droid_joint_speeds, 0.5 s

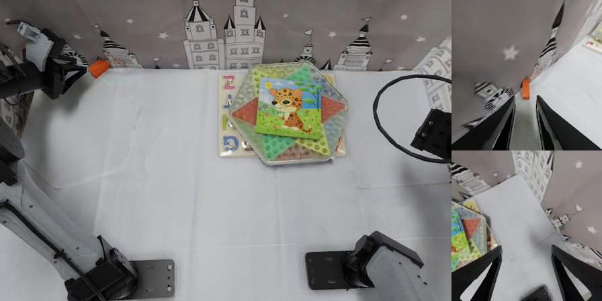R joints -33 56 50 -54 -1 -2, 206 -361 170, 43 -26 -86, -51 -86 0, 75. L joints 32 123 82 -27 54 63, 459 353 69, 61 -58 -54, -68 -73 0, 33. Camera 10 38 684, 35 -3 -94, -4 -100 1

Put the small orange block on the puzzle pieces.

[0.00, 0.00, 0.00, 0.00, 0.00, 0.00, 0.24, 0.00, 0.06, -0.03, 0.08, 0.00, 0.02, 0.68]
